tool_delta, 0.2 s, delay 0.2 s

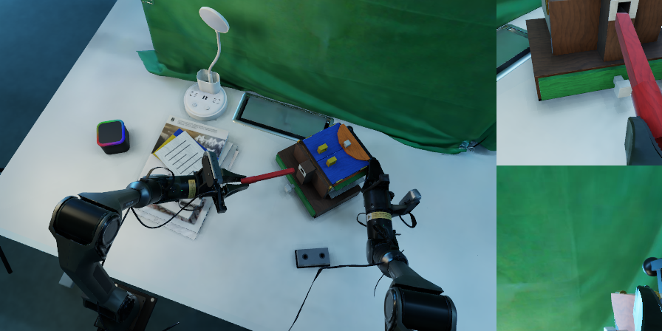R 321 890 407, 7 10 99, -1 100 -10, 18. L -16 907 371, 91 36 22, 24 -1 -97, 17. Camera 1020, 0 91 42, 100 0 0

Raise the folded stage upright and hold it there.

R505513497496501500501 L490500479499499500483
